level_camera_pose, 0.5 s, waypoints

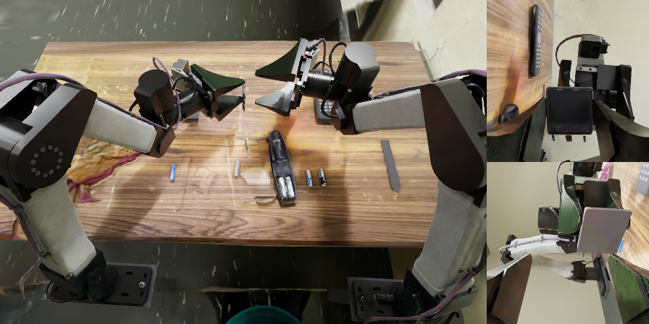R 30 433 394, -96 0 28, 0 100 2, 86. L -26 473 420, 78 8 62, 5 -100 7, 51. Camera 594, -2 90 44, 100 2 0
R507608349404500528500600502086 L494618355578508562505400507051

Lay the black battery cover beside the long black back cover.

R507611349405499531499600501087 L494611355577499563499400500011
